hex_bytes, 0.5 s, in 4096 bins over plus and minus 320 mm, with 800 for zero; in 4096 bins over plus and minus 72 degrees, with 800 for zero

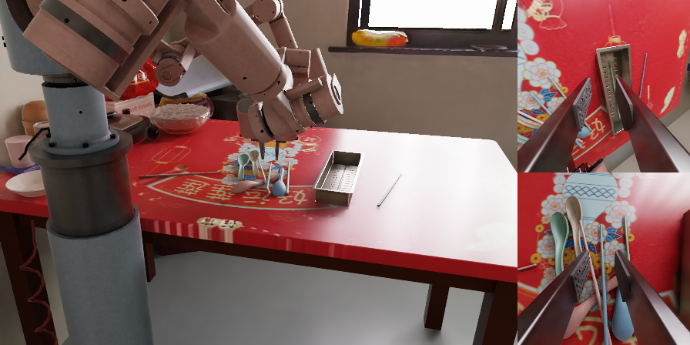R 31 427 1160, 5 84 53, 99 2 -13, 30. L 163 350 1218, 40 91 -6, 81 -38 -45, 29. Camera 493, 0 38 92, 100 0 0

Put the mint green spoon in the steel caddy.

8036757EA8598077B0A11800800800800800800A2B
